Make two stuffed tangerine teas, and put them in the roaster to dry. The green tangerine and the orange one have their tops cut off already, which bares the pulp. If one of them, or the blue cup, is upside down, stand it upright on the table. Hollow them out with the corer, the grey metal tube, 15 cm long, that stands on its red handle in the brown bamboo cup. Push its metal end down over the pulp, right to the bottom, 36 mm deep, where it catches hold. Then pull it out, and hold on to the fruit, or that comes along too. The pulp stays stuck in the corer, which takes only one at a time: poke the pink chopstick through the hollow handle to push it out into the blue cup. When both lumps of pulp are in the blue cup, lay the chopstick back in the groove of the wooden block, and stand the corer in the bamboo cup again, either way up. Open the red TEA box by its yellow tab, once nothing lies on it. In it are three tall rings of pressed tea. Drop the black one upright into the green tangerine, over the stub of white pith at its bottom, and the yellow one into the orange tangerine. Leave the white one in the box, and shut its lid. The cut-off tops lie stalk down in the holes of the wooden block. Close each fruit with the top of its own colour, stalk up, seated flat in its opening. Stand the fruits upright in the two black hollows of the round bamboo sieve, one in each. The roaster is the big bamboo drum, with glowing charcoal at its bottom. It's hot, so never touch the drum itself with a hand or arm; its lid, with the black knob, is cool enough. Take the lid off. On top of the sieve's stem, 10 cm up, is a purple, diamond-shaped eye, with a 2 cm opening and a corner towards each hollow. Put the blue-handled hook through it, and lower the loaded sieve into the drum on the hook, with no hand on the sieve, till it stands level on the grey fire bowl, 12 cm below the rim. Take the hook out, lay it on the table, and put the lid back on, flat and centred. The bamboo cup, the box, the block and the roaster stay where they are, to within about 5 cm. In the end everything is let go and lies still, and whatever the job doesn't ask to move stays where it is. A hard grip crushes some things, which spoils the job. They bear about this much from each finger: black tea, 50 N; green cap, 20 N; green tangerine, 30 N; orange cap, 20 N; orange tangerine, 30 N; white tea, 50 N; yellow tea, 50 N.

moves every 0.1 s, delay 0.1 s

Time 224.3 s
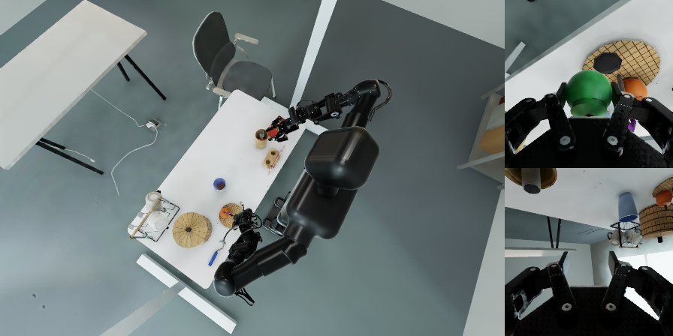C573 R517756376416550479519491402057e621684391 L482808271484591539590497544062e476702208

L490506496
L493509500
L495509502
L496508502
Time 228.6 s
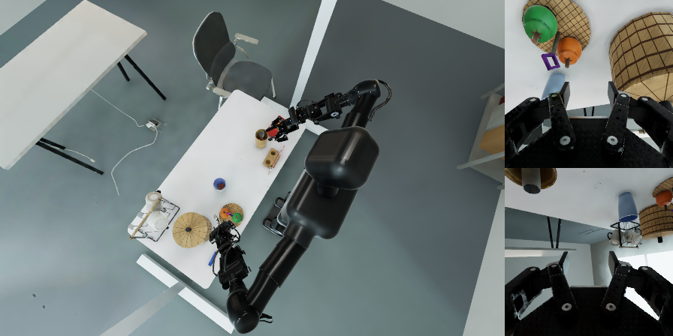C573 R517756376416550479519491402057e621684391 L452782258469583546582498558056e491682190

L465485487503496503500
L476490490501496503500
L477492491502497502500
L471492490503496502500
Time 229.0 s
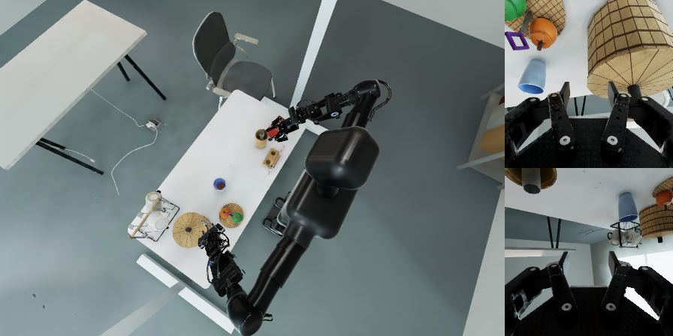C573 R517756376416550479519491402057e621684391 L440777254464580548579499561056e493681189

L465491488503495503500
L478494494502498502500
L482495494501498502500
L483495495502498502500
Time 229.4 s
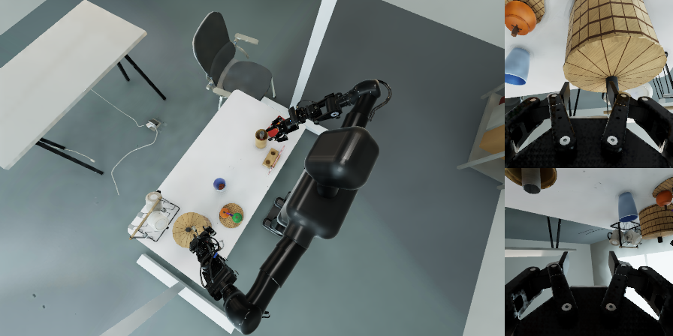C573 R517756376416550479519491402057e621684391 L429774250460578549576499565056e492682190

L483495495502498502500
L486497495
L489498496501499501500
L491499497
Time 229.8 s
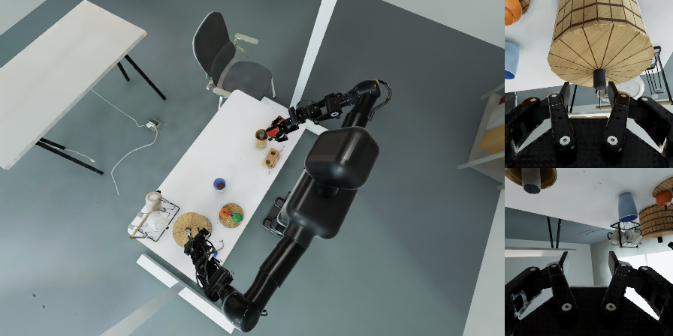C573 R517756376416550479519491402057e621684391 L423772249457576550575499567056e491682190

L493499497
L493499497501499500500
L493499497
L494499498501499500500
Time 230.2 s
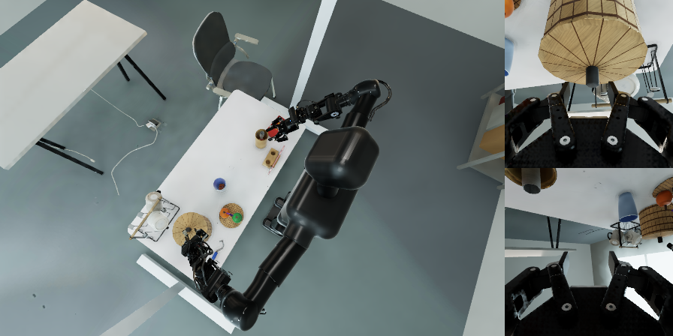C573 R517756376416550479519491402057e621684391 L420772248456575550574498567056e490683191

L496499499
hold
hold
hold
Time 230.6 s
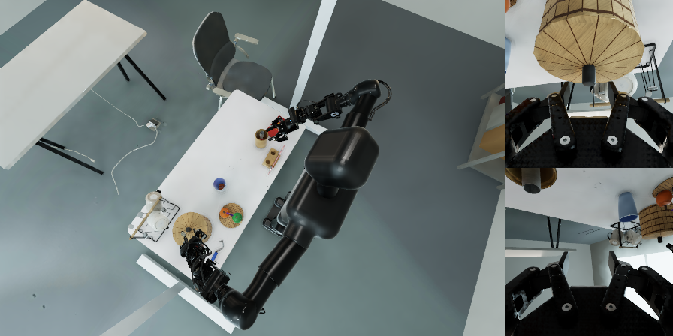C573 R517756376416550479519491402057e621684391 L419772247456574550574498568056e489683192

hold
L495507505
L491513508
L495512508
L497511506
L495510505
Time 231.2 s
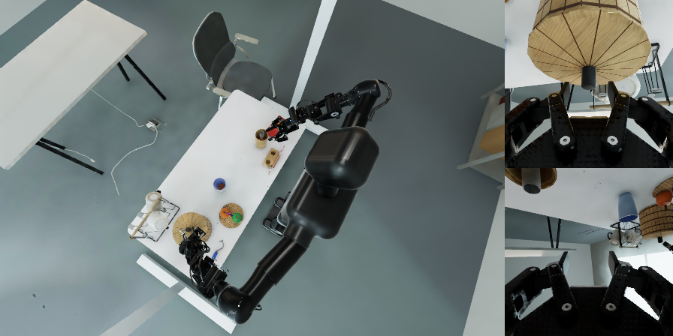C573 R517756376416550479519491402057e621684391 L416775250456574550573498568056e486685195

L495510505
L497509504
L498507503
L498506502
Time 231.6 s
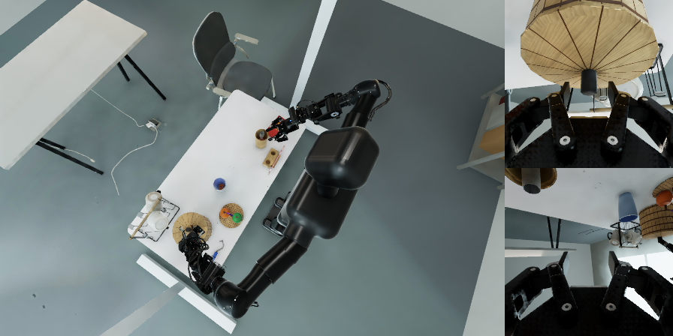C573 R517756376416550479519491402057e621684391 L414778252456574550574498568056e483687197

L497506502
L497506503
L498505502
L499503502
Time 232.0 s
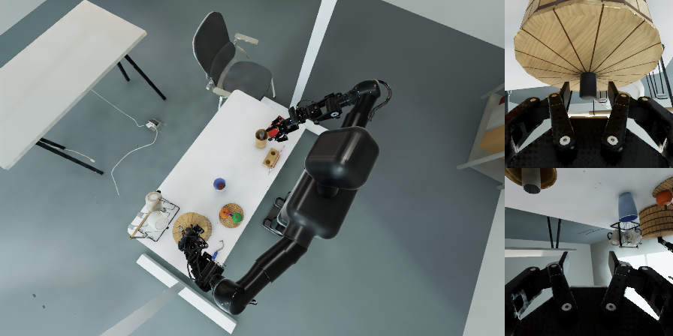C573 R517756376416550479519491402057e621684391 L413780253456574550573498568056e482689199

L500502501500499500460
L500501500500499500460
L501500500500500500467
L500500500500500500486
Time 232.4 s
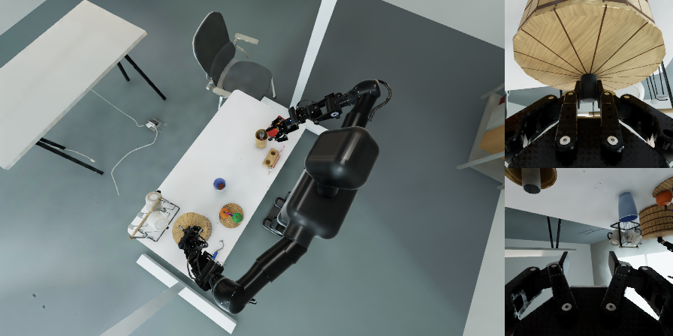C573 R517756376416550479519491402057e621684391 L413781253455574550573498568024e482689199

L500500500500500500487
L500500500500500500487
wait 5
L500489500
L500477500
L504469506500501501490
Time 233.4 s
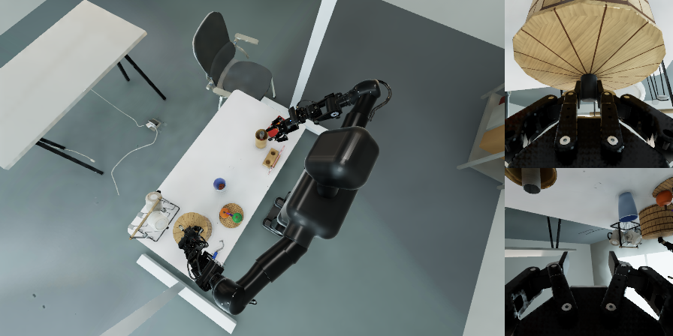C573 R517756376416550479519491402057e621684391 L414779253456575550573497568024e482688198

L510468512501503502490
L519478520501504501490
L522486522501504501490
L527491525501506500490
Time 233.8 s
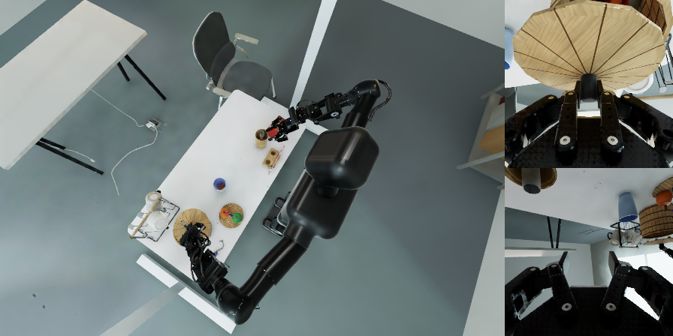C573 R517756376416550479519491402057e621684391 L421770260458575552577498564024e486683194

L516494515501503501490
L516496514500503501490
L522497519500504500490
L529496525501506500490
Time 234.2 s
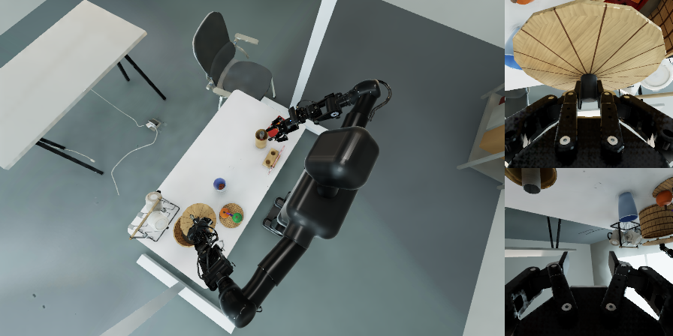C573 R517756376416550479519491402057e621684391 L429769266461575554580498561024e488682193

L517496515501503500490
L516498514501503500490
L521499518500504501490
L530500525501506500490
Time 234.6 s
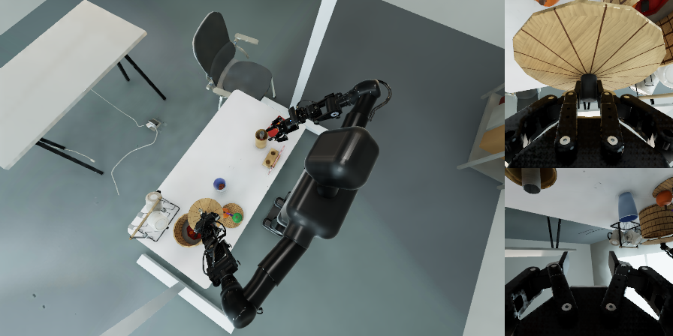C573 R517756376416550479519491402057e621684391 L437769272464574556583498556024e488682193

L519499517501504500490
L518501516501504500490
L523503519500504500490
L532505524500506499490
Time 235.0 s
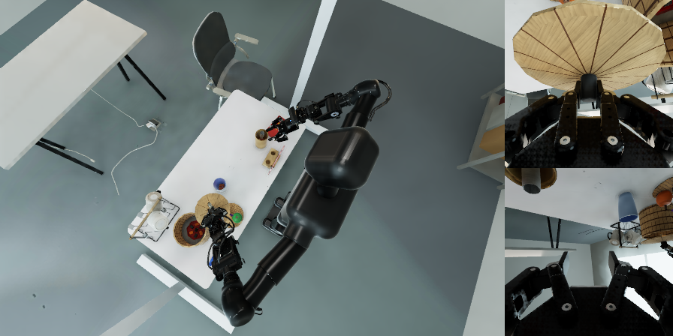C573 R517756376416550479519491402057e621684391 L446769279467574558586498551024e487683194

L520503516501504499490
L519504515501504500490
L524507518500504500490
L533509523500506498490
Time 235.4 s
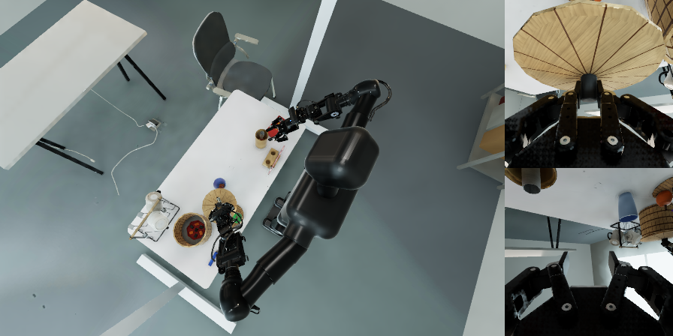C573 R517756376416550479519491402057e621684391 L455771286470574561588498547024e484684197

L521506515500504499490
L520507514501504499490
L524510517501505500490
L532513521500506499490
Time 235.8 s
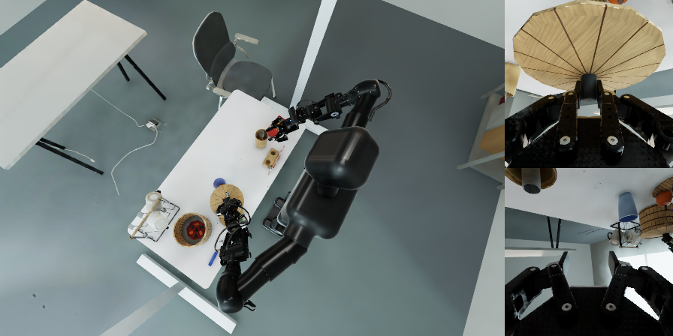C573 R517756376416550479519491402057e621684391 L464773292474574563591497541024e480687202

L522509514500504498490
L521511514500504498490
L521515517500504500490
L528519521500506499490
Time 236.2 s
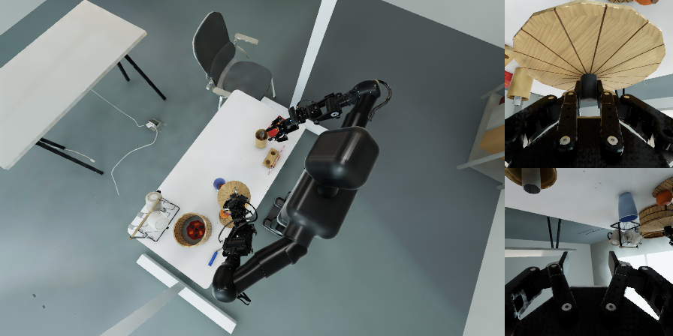C573 R517756376416550479519491402057e621684391 L473778298478574564593496536024e476692208

L519512513500504499490
L516515513500504499490
L515522517500504500490
L520527520500505500490
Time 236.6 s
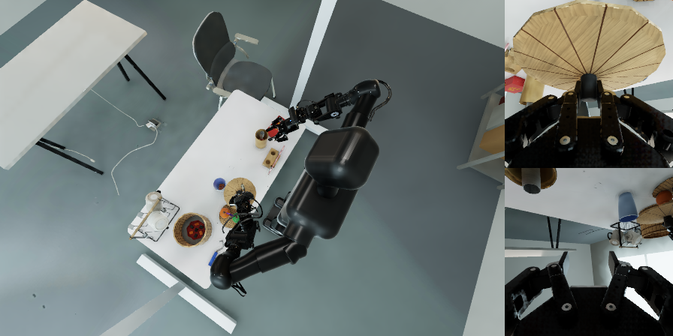C573 R517756376416550479519491402057e621684391 L481784304482574565595496531024e473698216

L515517513500503500490
L510519513499502500490
L506525517499503501490
L508530521500504501490e502528522
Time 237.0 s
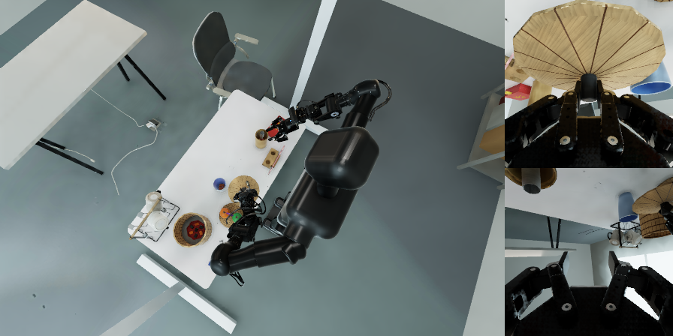C573 R517756376416550479519491402057e621684391 L485793310484574565596497527024e471706224

L507519513e503520512
L505521510
L502524511500501500490
L502524511500502501490
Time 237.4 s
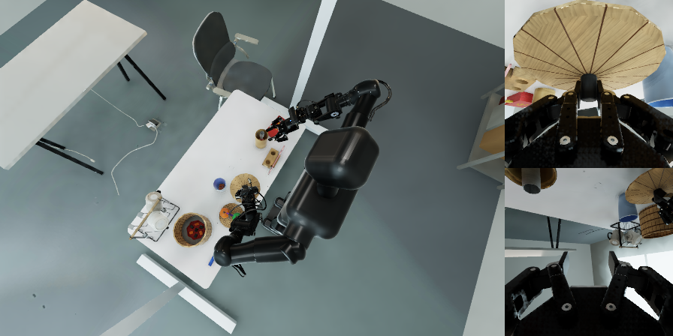C573 R517756376416550479519491402057e621684391 L487802315486574566597498524024e473714230

L503514506
L502512503
L501512502
L501513500
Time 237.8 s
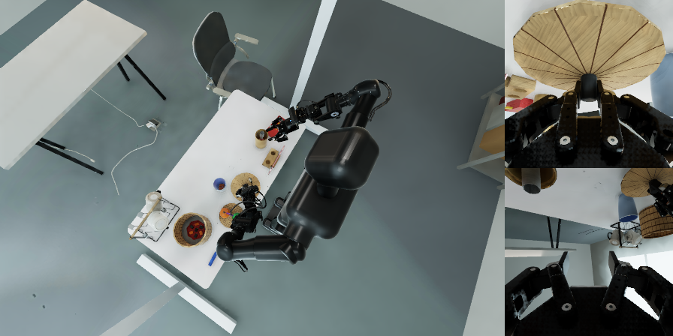C573 R517756376416550479519491402057e621684391 L487808318486574566597499522024e474719234

L501511500
L501507500
L500506501
L500506501
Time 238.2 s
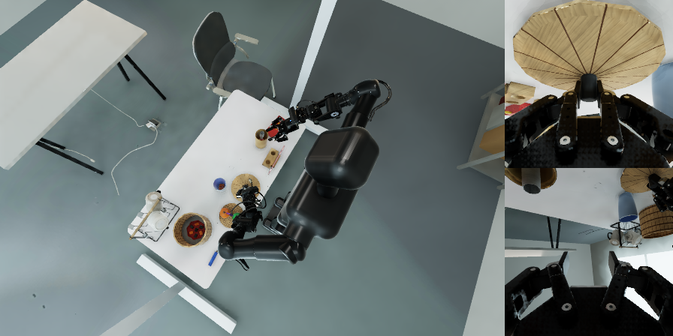C573 R517756376416550479519491402057e621684391 L487812318486574566597498522024e475721235

L500508500
L501506500
L501505500
L500504501
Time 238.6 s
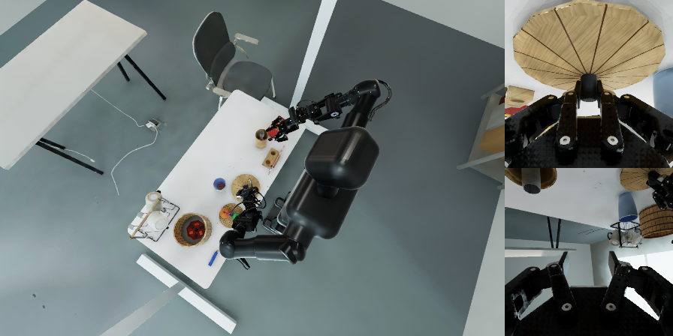C573 R517756376416550479519491402057e621684391 L487815318486574566597498523024e476723235

L500503500500500500527
L500500500500500500527
L501500500500500500520
L500500500500500500505
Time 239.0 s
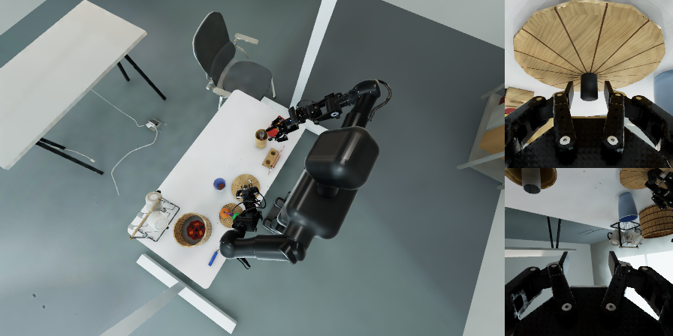C573 R517756376416550479519491402057e621684391 L487815318486574566597498523047e476723236

hold
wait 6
L503488489
L506476479
L499470474500495498500
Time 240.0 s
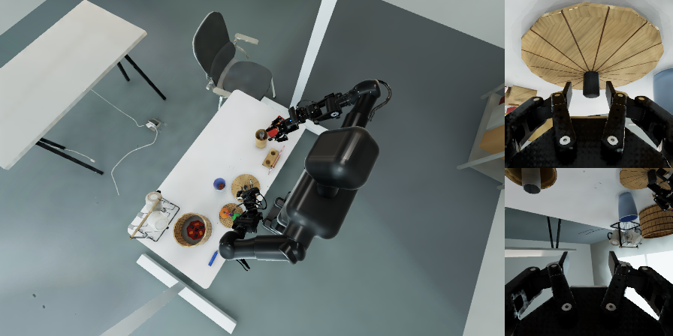C573 R517756376416550479519491402057e621684391 L489812315486574566598498522050e475721233

L491470473500491496500
L483473476500487493500
L479475478500484492500
L478476479500482492500
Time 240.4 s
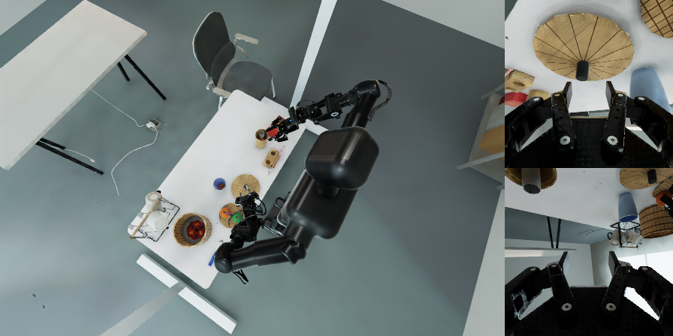C573 R517756376416550479519491402057e621684391 L486802305484576563593490536050e473713223

L479478479500482492500
L479479478500483493500
L479479477500483493500
L479481476500483493500
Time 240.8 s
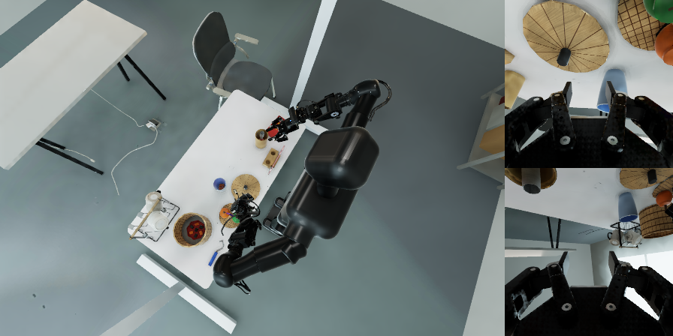C573 R517756376416550479519491402057e621684391 L478794297478579558579480557050e475705213

L479482475501483493500
L481485473501482493500
L481487472500482493500
L482492471500483493500
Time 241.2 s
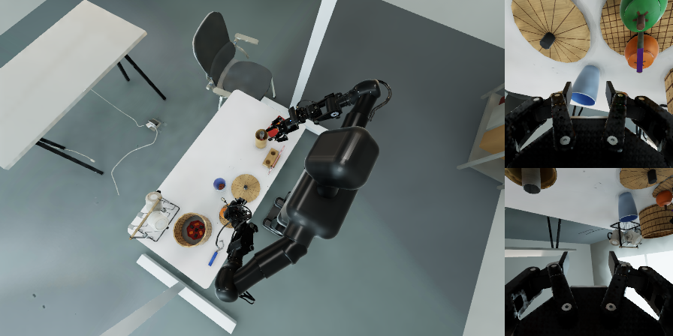C573 R517756376416550479519491402057e621684391 L471788287474581552559471575050e478698204

L482494470500483493500
L484498468499482493500
L484501467499482493500
L485504467500482493500
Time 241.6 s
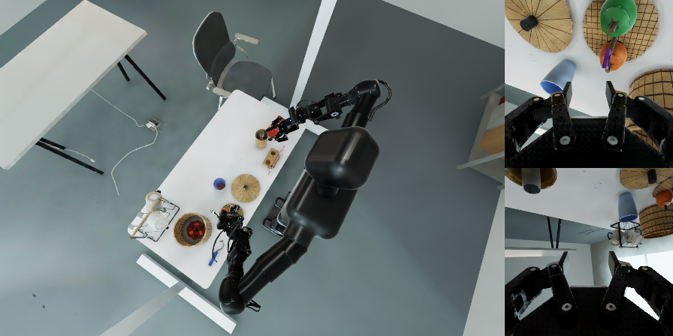C573 R517756376416550479519491402057e621684391 L464786275472585545536466587050e482693198

L486506466499482493500e509489491
L487509466499482493500e507490493
L485508468500483494500
L487510467500483493500
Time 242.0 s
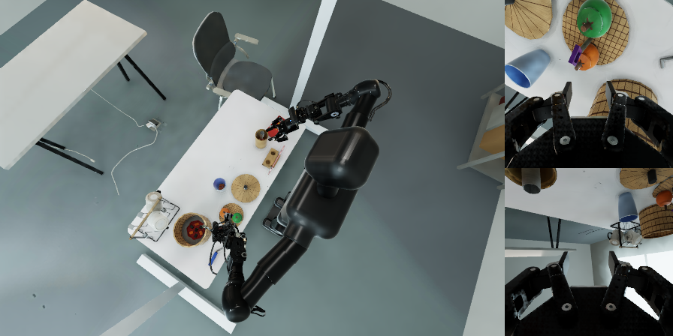C573 R517756376416550479519491402057e621684391 L459789262471588537509464593050e486689194

L490513465499482493500
L490514465499482493500
L491515466499482493500
L491515466499482493500
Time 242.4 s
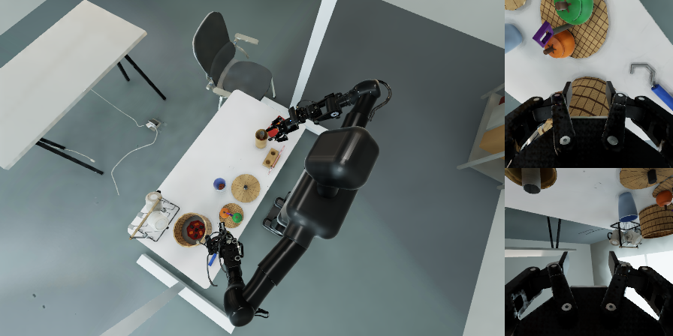C573 R517756376416550479519491402057e621684391 L454795249472591529481465592050e488689192

L492516466499483493500
L492516466499483493500
L492517467499482493500
L492517469499482494500
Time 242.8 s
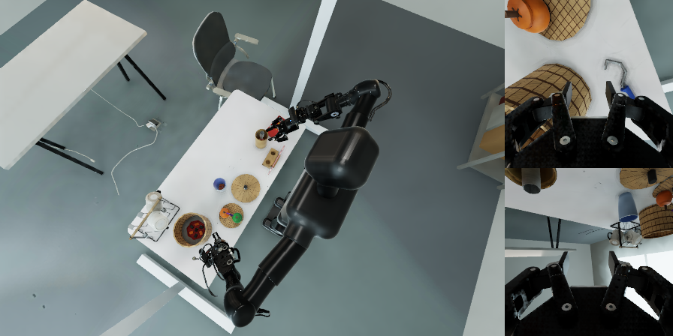C573 R517756376416550479519491402057e621684391 L450801236475594521455469584050e488689191

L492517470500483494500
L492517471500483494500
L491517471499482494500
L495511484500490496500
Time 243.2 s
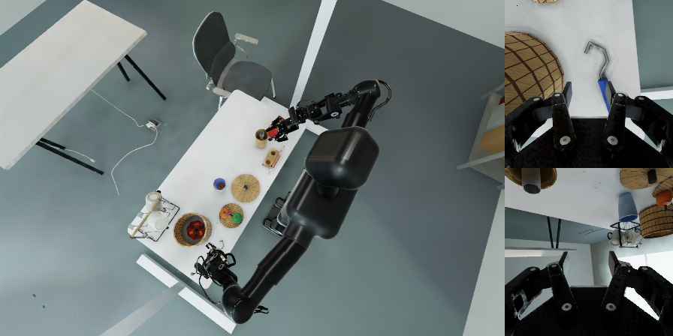C573 R517756376416550479519491402057e621684391 L446807224478597514432474569050e487692192

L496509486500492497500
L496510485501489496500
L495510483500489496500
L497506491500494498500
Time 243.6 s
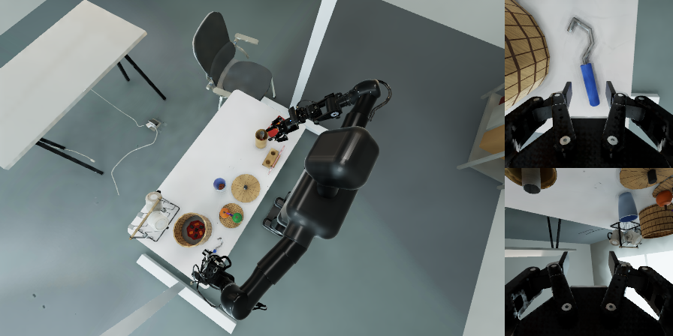C573 R517756376416550479519491402057e621684391 L444811217481598511421478557050e486695193

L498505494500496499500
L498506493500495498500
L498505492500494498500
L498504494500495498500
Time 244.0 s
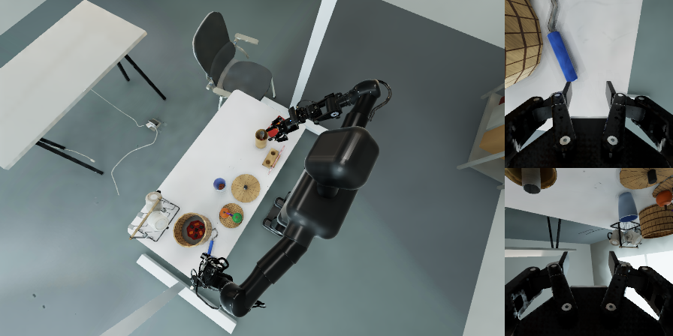C573 R517756376416550479519491402057e621684391 L442814213483598509416480550050e485697194

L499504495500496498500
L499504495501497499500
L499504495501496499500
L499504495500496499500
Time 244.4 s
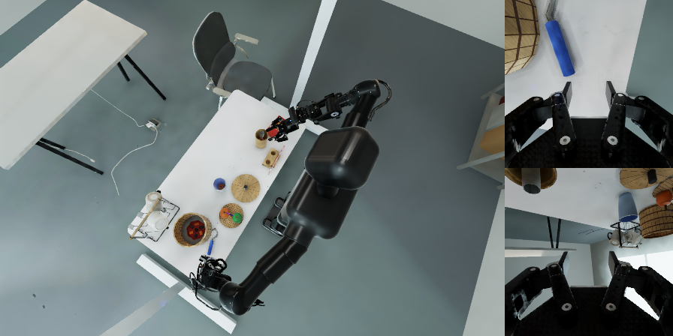C573 R517756376416550479519491402057e621684391 L442815210484598509413482545050e485698195

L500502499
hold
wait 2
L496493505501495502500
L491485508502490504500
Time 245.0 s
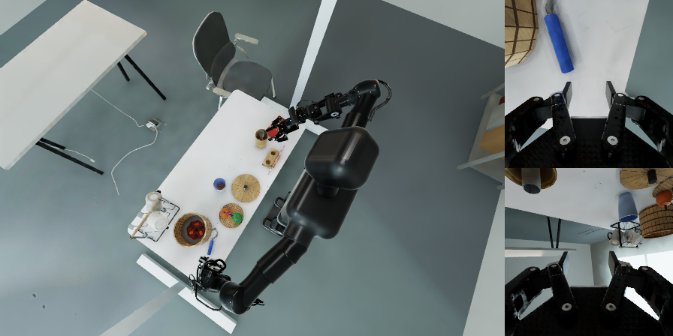C573 R517756376416550479519491402057e621684391 L441815210484598508411482542050e485699195

L489489511503488505500
L490497511502488505500
L497501508501493502500
L500504509501497501500
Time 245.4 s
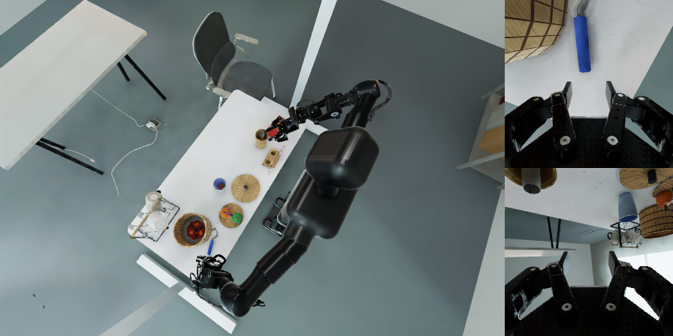C573 R517756376416550479519491402057e621684391 L438812214477597508407476526050e485698194

L499504508500496501500
L500505510500496501500
L499504509501497501500
L500504508501497501500
